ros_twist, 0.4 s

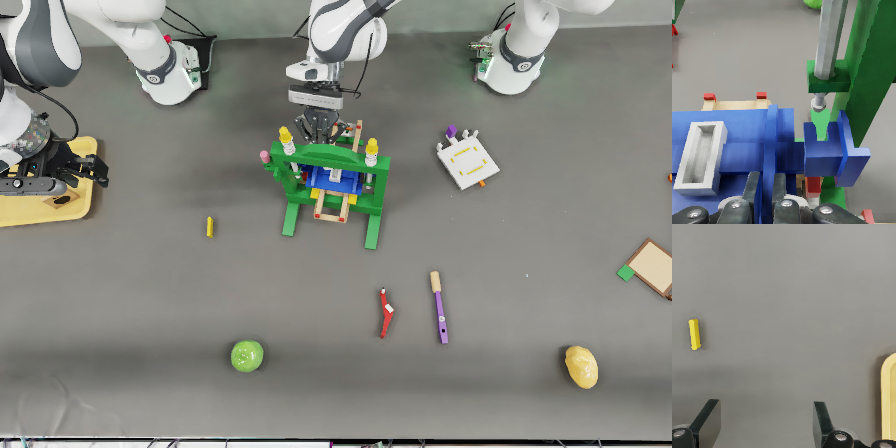R 468 -514 304, 0 0 -100, 0 -100 0, 60. L 335 -40 163, 70 -12 -70, -17 -99 0, 9. Camera 827 39 1061, -32 -4 -95, 0 100 -4

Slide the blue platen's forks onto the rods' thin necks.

right_twist: {linear: {x: 0.000, y: 0.000, z: 0.000}, angular: {x: 0.00, y: 0.00, z: 0.00}}
right_gripper: {position: 0.060}
left_twist: {linear: {x: 0.003, y: 0.000, z: 0.000}, angular: {x: 0.00, y: 0.00, z: 0.00}}
left_gripper: {position: 0.000}
